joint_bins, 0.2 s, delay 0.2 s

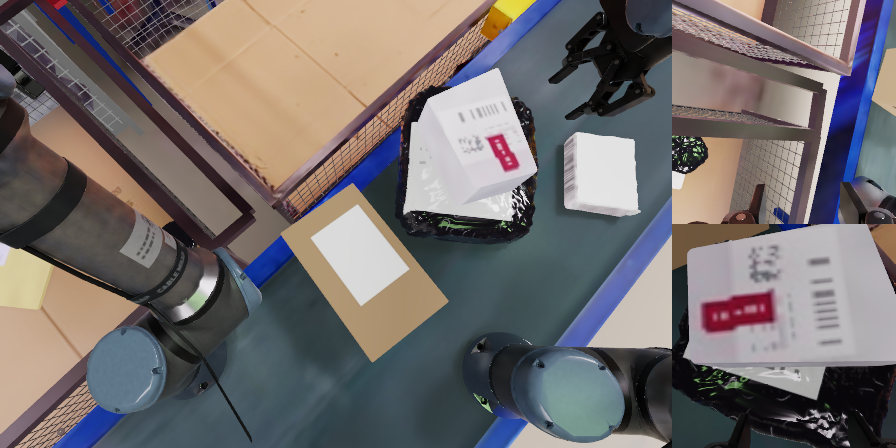R joints -89 -87 -105 -83 110 -104, 440 -336 654, -9 33 -94, 97 24 0, 67. L joints -42 -113 -74 -120 84 77, 437 547 644, -32 -52 -79, -34 -71 61, 53. Camera 75 -1 1147, 27 4 -96, 5 -100 -2

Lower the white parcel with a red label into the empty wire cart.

128 128 128 128 128 128 193 108 134 119 144 126 120 152
